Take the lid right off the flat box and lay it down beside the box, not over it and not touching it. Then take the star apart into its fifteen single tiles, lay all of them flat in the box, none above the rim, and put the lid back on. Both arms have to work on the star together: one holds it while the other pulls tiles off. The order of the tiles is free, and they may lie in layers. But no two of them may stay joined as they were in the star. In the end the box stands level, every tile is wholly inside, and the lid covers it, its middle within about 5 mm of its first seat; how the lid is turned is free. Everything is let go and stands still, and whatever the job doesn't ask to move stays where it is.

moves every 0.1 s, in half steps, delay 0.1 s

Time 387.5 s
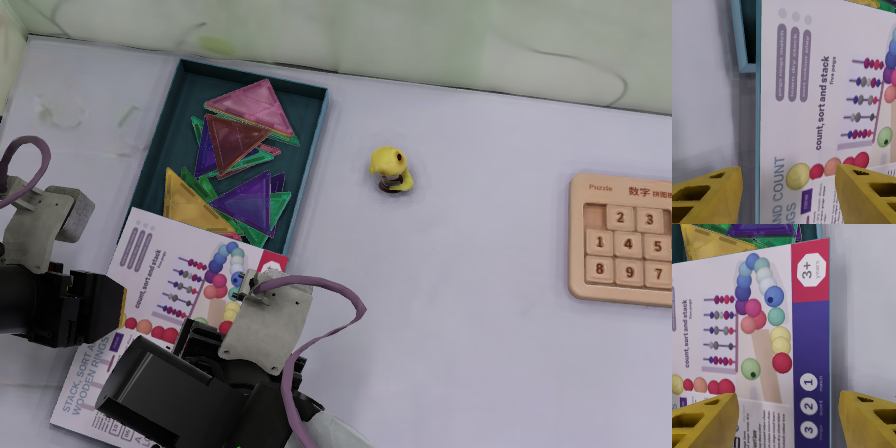C569 R479687293487580558591533475051 L445690304545585527588462471047

L496496499507508505500
L498500498503506504500
hold
hold
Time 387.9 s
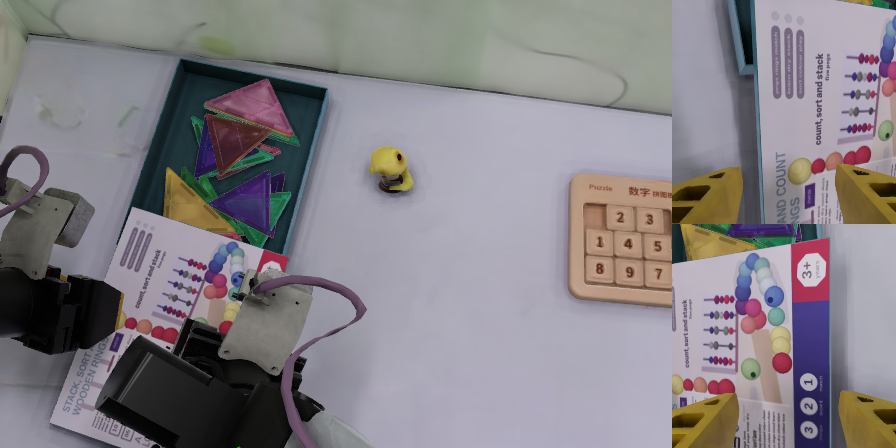C569 R479687293487580558591533475051 L444690304545585529587465466047

hold
hold
R502514498 L500504498
R504524497496500501500 L502510498
R506536497 L502514498
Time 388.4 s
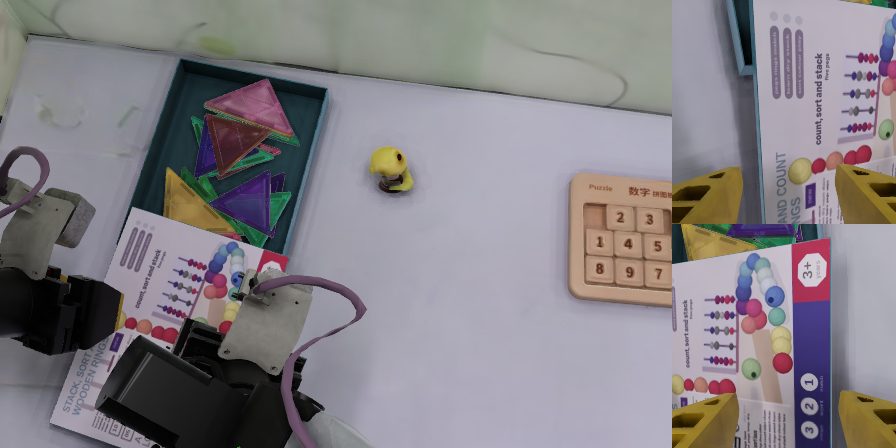C569 R479687293486580559591534475051 L444690304545585529587465465047

R509550494 L502516500
R513558493495498495500 L503522504
R511554496 L503526506
R510540498 L503526504
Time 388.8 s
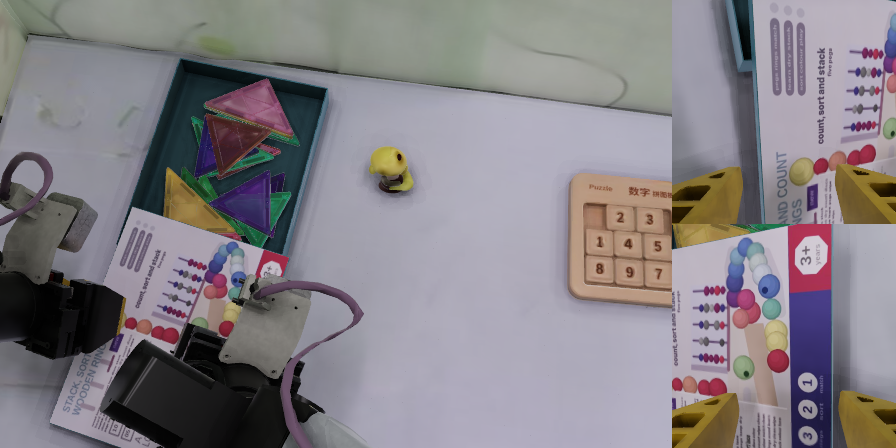C569 R478692292486581557591534475051 L444692303545585529587466465047

R506532501 L505524503
R504532501 L505520505
R506530501 L507518505
R504528499 L509516502
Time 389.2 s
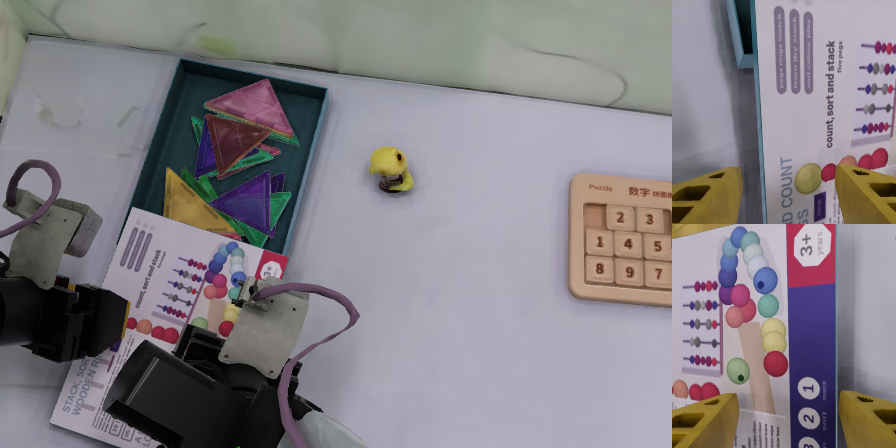C569 R477694293485580558590535475051 L445694303545584529587466465047

R502524500 L513514502
R500524502 L512512500
R496524503 L512510500
R496514503 L506508501
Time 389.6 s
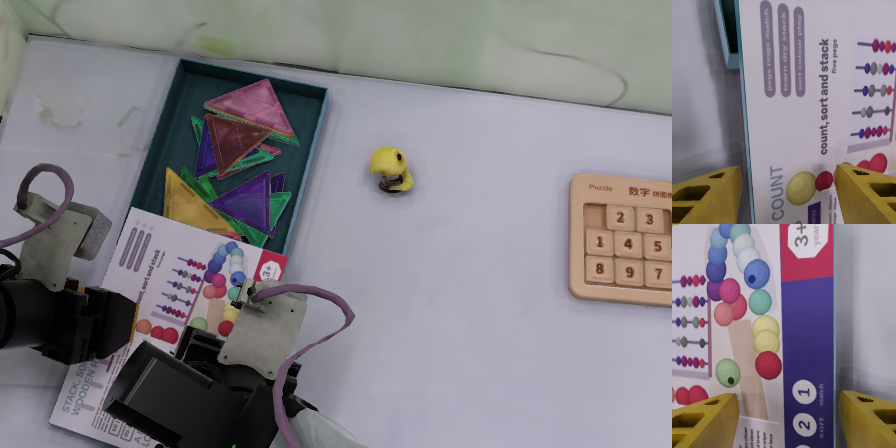C569 R477696293486581557591533475051 L447696303545584529587465465047

R494506503 L502506502
R498504502 L500504502
R500506502 L501504504
R500506500 L500504502
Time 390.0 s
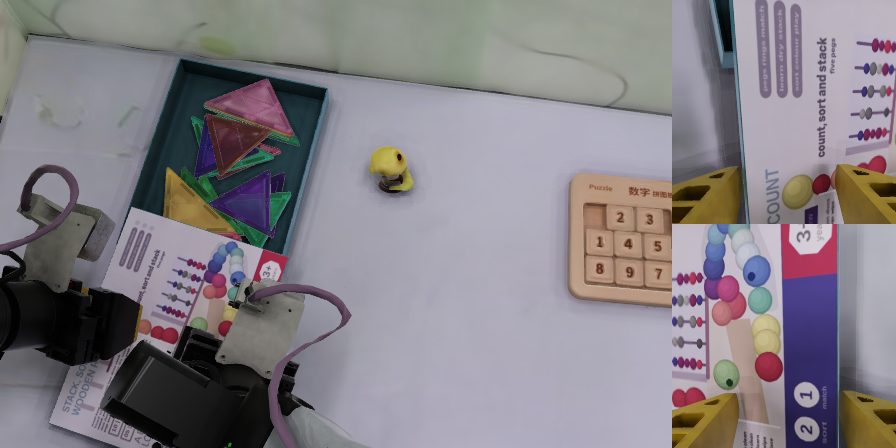C569 R477697293486581557591533475051 L447696303546584529587465466047

R500506500
R500506502
R500506500
hold
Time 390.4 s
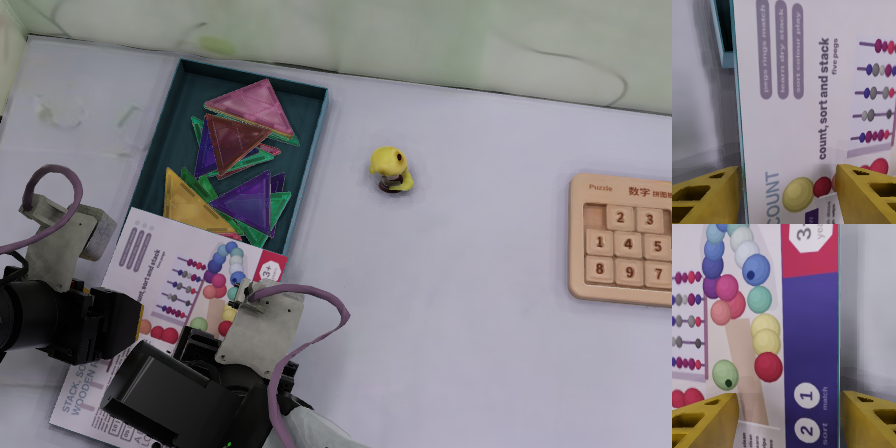C569 R477697293486581557591533475051 L447696303545585529587465466047

hold
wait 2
R491496506501500504500 L509500494497500496500
R480490510502500508500 L516498489495500495500
R470484512504498511500 L522498486495502493500
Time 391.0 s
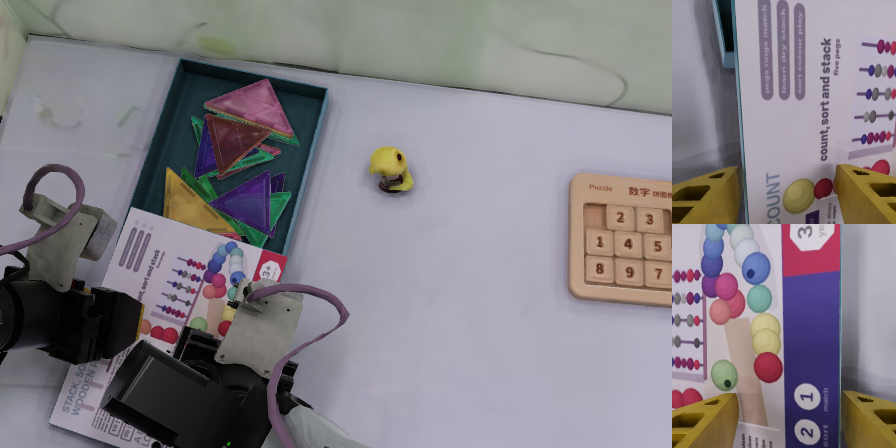C569 R477698294486581557591533475051 L447697303544585528588466467047

R462476512505498517500 L525498481494502489500
R461470510505498517500 L523492481493504487500
R459464510505498517500 L523486481493504487500
R457452510505498517500 L521476484493504487500
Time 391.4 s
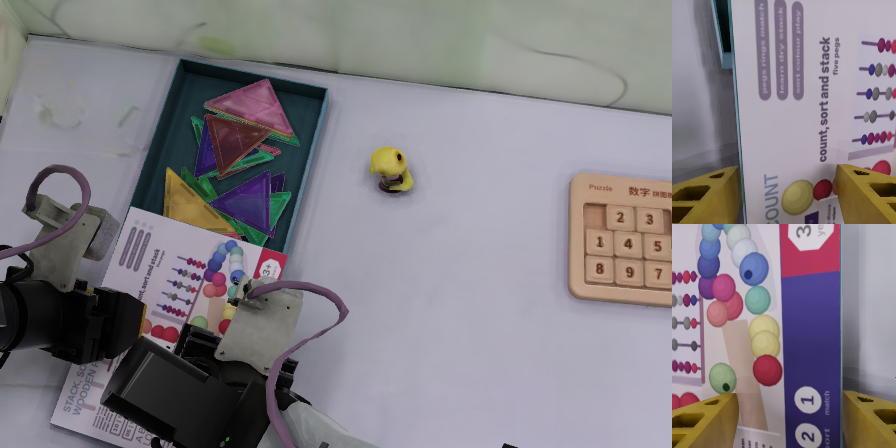C569 R477698294487581556591532475051 L448697303543585529588466467048

R457442510505498517500 L520466486493504487500
R460432512506498519500 L520454488493504487500
R462424514506498519500 L522448488493504487500
R467414517506498519500 L526444487491502487500
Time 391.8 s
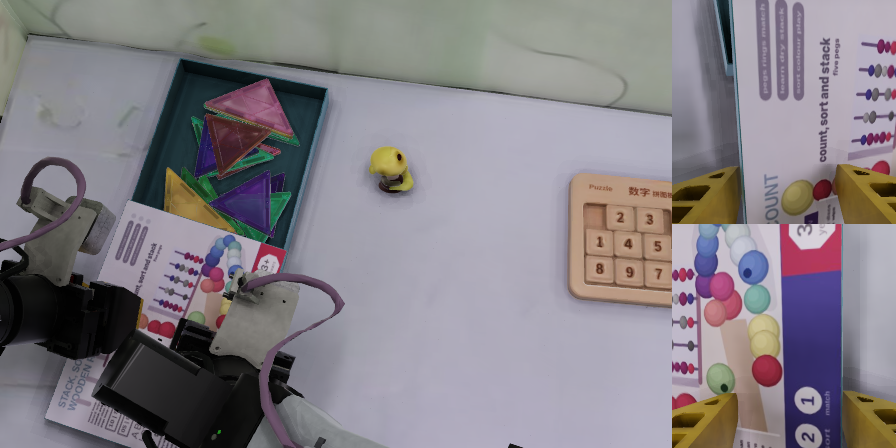C569 R476695295489582556592530474051 L447692304543585530588467467048

R471406518506496521500 L528442488491502487500
R475408527506496521500 L532450498489502488500
R476412535506494521500 L534460506487502486500
R477428551504492520500 L535472522486502489500
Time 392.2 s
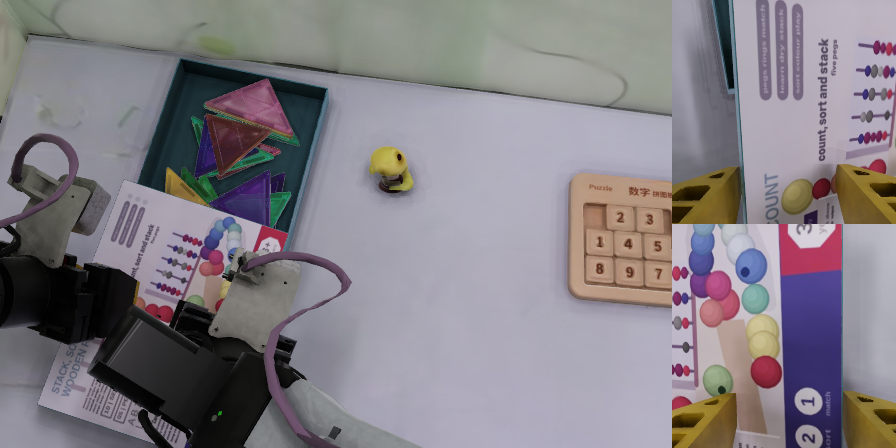C569 R477689297489583555592530474051 L448686306542585531589468466048

R479440561504490522500 L537480535483500487500
R480450573502488522500 L541486551482498489500
R480456583502486522500 L540490559482496489500
R477460590504486520500 L540494568482496491500
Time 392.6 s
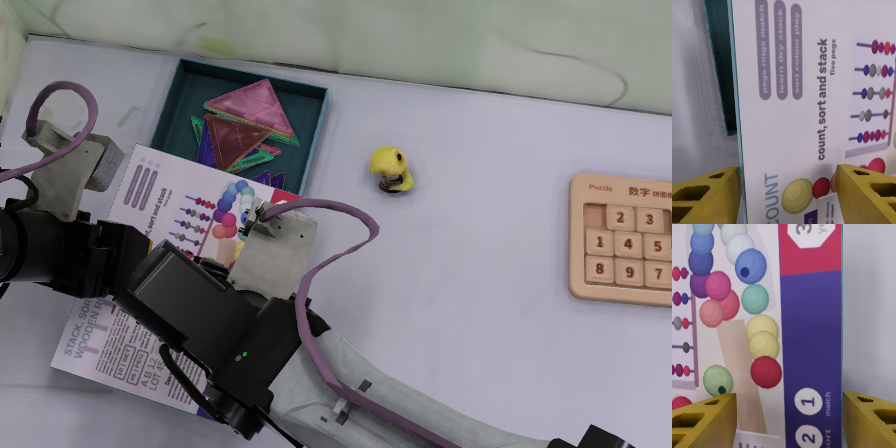C569 R481685308486584552591531473051 L452682317543586528588466468048

R477468592501484518500 L540498568482496493500
R470472567503484518500 L535500544484498493500
R472472567503484516500 L535498542486498492500
R473472570503484516500 L537498546484498493500
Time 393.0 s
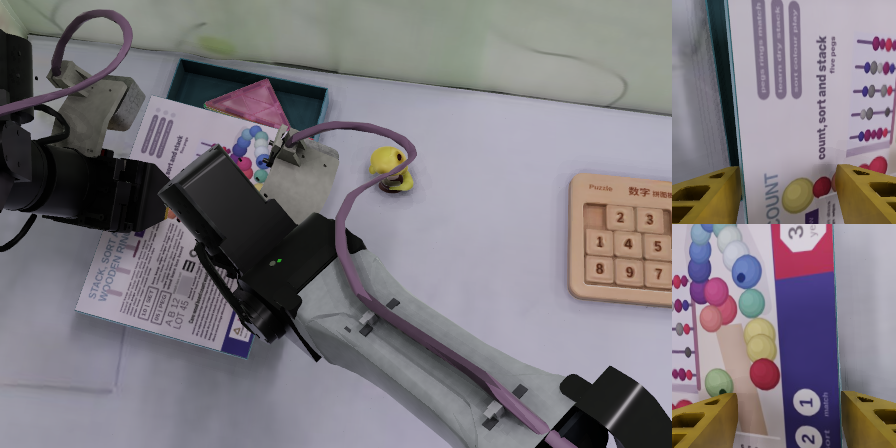C569 R484685320485585550591532474051 L454683327542587525589466471048

R471472559503486516500 L534498536486498492500
R473474560503486518500 L540500537486500492500
R475478560501484516500 L539502535484500493500
R472480565501484516500 L540504547484500493500
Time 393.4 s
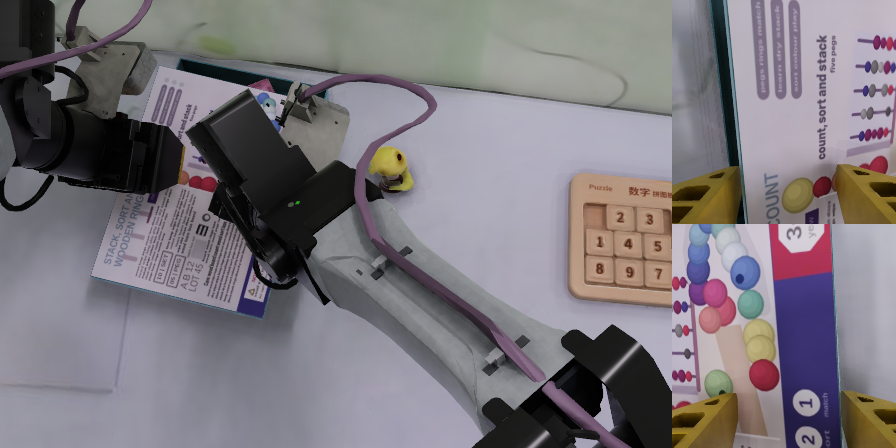C569 R487685331483586548591532475051 L457683338540588524591466475048

R474482564501484516500 L541506545486500492500
R470484547501486516500 L538510527484500491500
R466486535501486514500 L534512516486502492500
R462490524503486514500 L532516506486502492500
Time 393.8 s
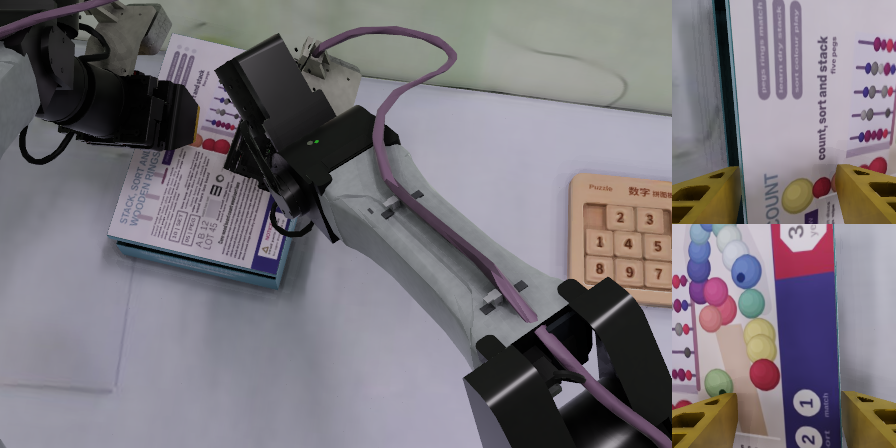C569 R489686339481587546592532476051 L459683346539589524591466477048

R461492518505488515500 L531520502488504492500
R463496507505490515500 L529522490490504490500
R464498503507490515500 L527524482490506490500
R462502503507492517500 L527526482492506491500
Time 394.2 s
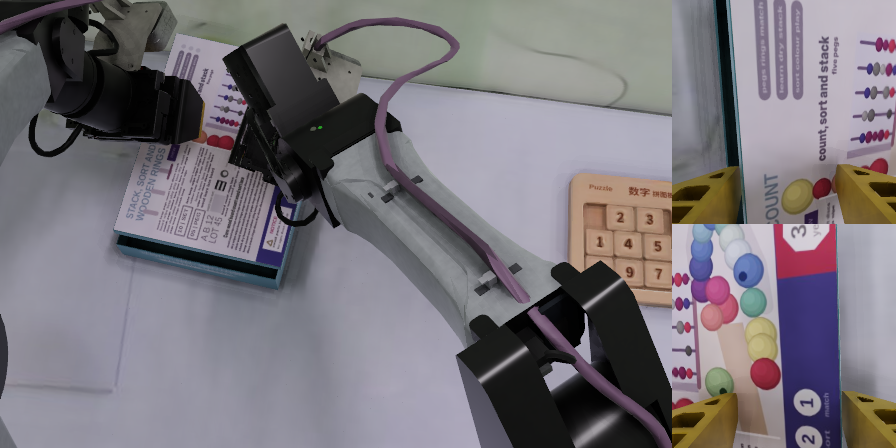C569 R489688341481588544592531477051 L460686347538590522592466479048

R464506503507492517500 L527530482492506491500
R464506505507494515500 L524528487494506491500
R467504507507494513500 L520526490495504493500
R471506506506496511500 L517524493495504493500
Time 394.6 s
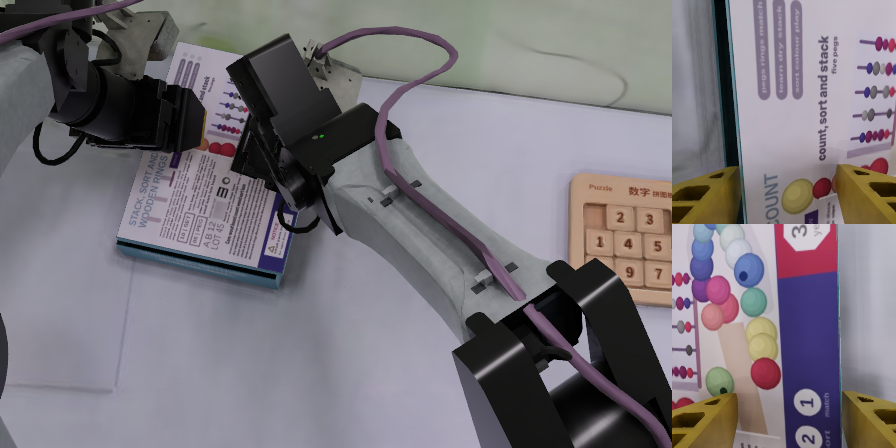C569 R489691340480588543592532478051 L460689347538590522592466479048

R474506505506496511500 L513524493495504495500
R476504505506496511500 L515522493493504493500
R480504504503498507500 L509520494493502495500
R484506503503498506500 L505518495495502497500
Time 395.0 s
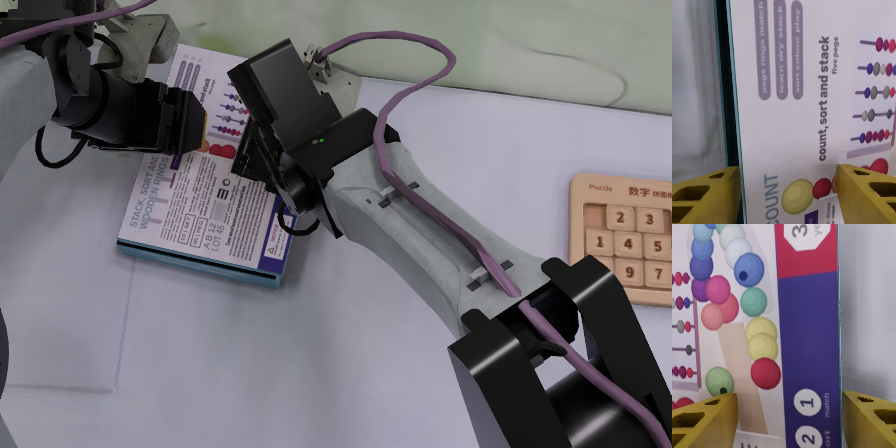C569 R489692341480588544592532478051 L459690347538590522592466479048

R484506503501500504500 L500516500
R484504503 L496516503496500499500
R484504503 L495514505
R484498503 L495512505
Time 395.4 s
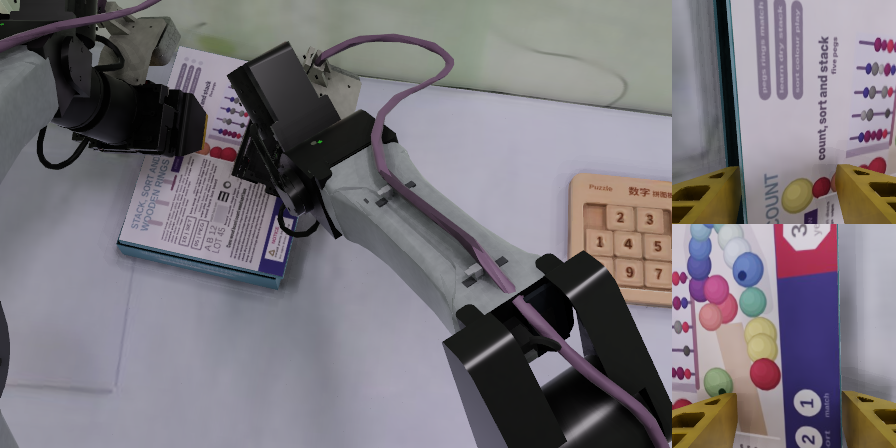C569 R489694340480588543592531478051 L459691347538590522592466479048

R484494503 L495508505
R484494503 L497506507
R484494503 L499506506
R484494503 L499504504
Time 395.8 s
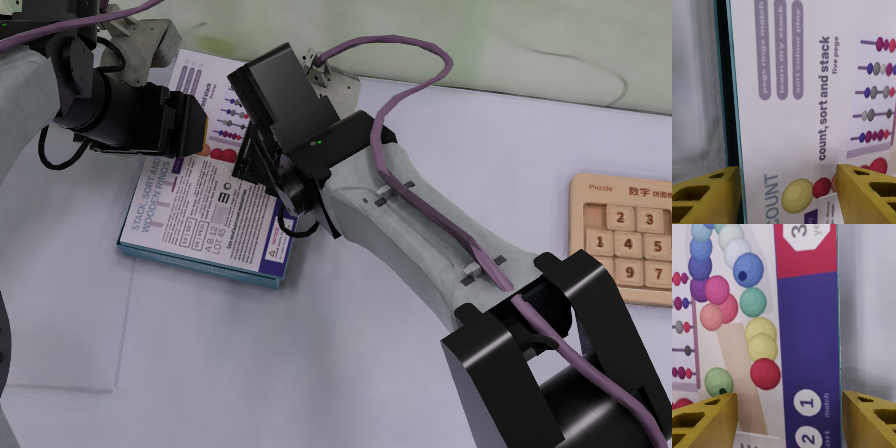C569 R489694340480588543592531478051 L459692347538590521592466480048

R486494503
R488496500
R490496500
R492498500 L504498499
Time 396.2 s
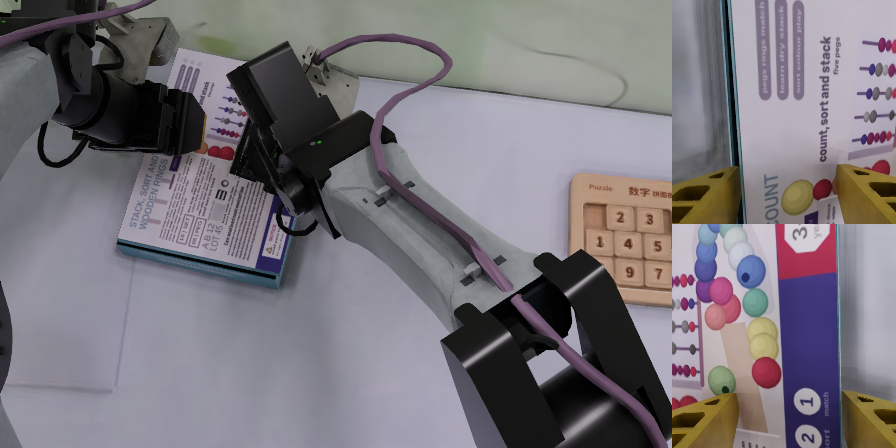C569 R489694341480587544592533478051 L459693347538590521592466480048

R492498500 L504498499
R492498500 L504500499
R492498500
R492498500
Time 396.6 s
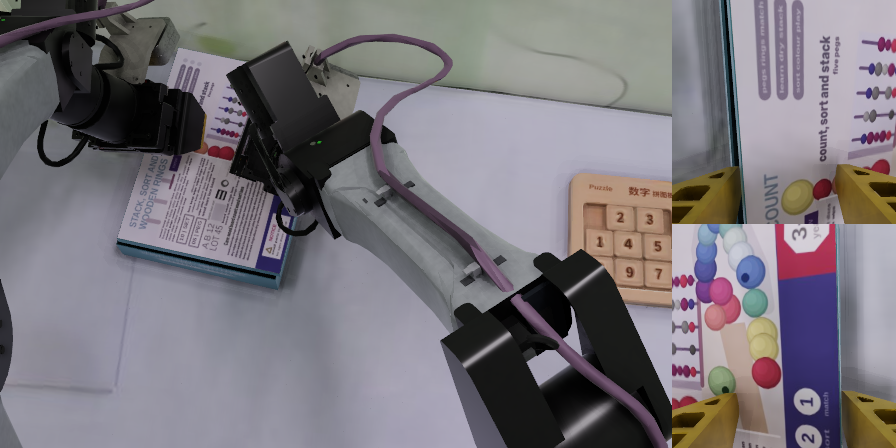C569 R489694341480587544592533477051 L459692347538590520592466480048

R492498500
R494498499
R494498499
R494498499
R494498499
R494498499
R494498499
R496498501
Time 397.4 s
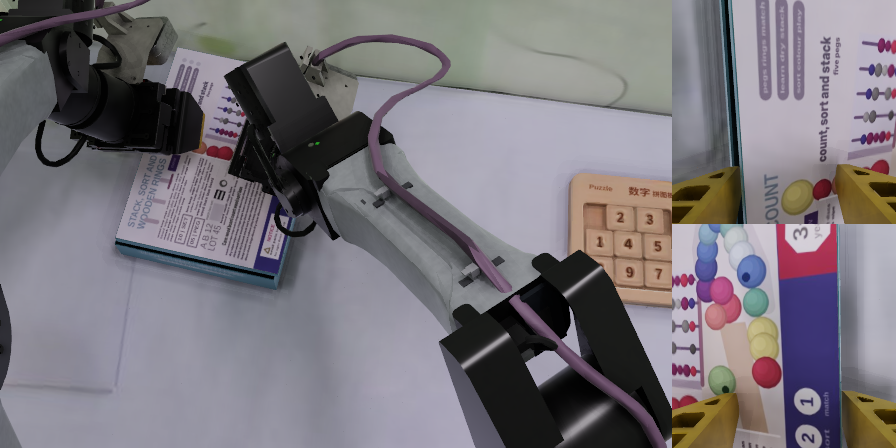C569 R488694341480587544592533478052 L458692348538590520592465480048

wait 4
R512504498500500498500 L493498503503498506500
R526508497 L483498507508494511500
R539514492499504494500 L471498510509494513500
R553520490496506491500 L460498512507492515500
R557514489496506489500 L458490514507492515500
R559508489496506489500 L458488514507492515500
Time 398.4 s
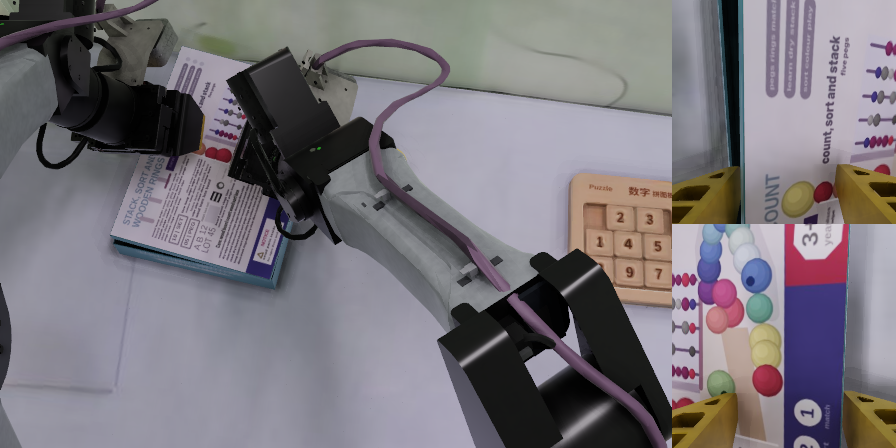C569 R488695341478587544591535478052 L458693348538590521592466480048

R557492491498506488500 L460478514507494513500
R555478491498506488500 L466468513507496513500
R544458494500504492500 L479454508506498509500
R532440496503502495500 L492446502503500506500
